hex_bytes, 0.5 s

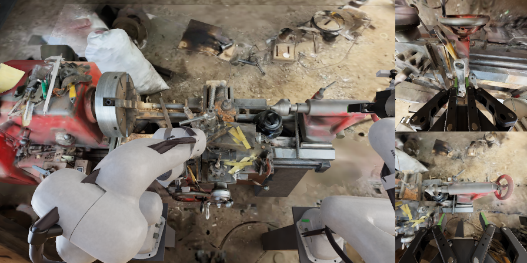R 575 725 454, 2 86 51, 100 -2 -2, 88. L -75 1018 361, 14 91 39, -99 17 -3, 20. Camera 1129, -1 89 45, 100 2 0

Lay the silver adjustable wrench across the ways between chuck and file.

800800800800800800000566A8984C823873825FFF
